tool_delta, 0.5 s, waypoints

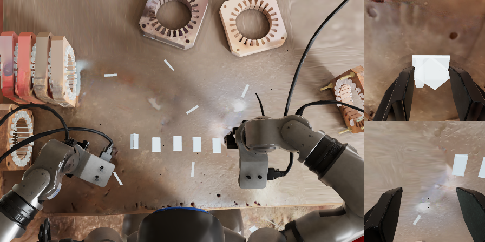R 142 790 53, 1 100 -1, -100 1 -1, 55. L -204 847 19, 0 100 0, -43 0 -90, 35. Camera 863, 2 99 12, 100 -2 0

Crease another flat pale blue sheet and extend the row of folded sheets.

R500500500500500500502 L500500499500500500476
